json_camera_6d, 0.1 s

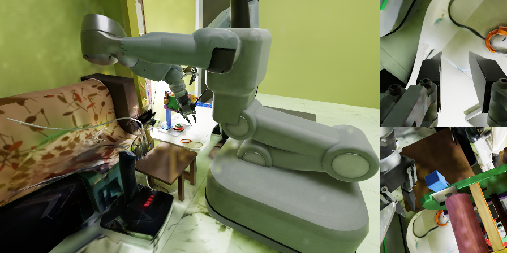R -38 -230 1016, -38 90 -21, -69 -12 72, 101. L 17 -15 975, 34 77 54, -93 36 6, 23. Camera 567, -1 -89 -46
{"right": {"position": [-0.038, -0.230, 1.016], "rotation": [-0.618, -0.421, -0.664, -0.687, -0.123, 0.717], "gripper": 0.101}, "left": {"position": [0.017, -0.015, 0.975], "rotation": [0.149, 0.528, -0.836, -0.929, 0.363, 0.064], "gripper": 0.023}}

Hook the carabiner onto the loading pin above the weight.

{"right": {"position": [-0.038, -0.230, 1.016], "rotation": [-0.618, -0.422, -0.664, -0.686, -0.123, 0.717], "gripper": 0.101}, "left": {"position": [0.015, 0.001, 0.983], "rotation": [0.010, 0.577, -0.817, -0.965, 0.220, 0.144], "gripper": 0.022}}
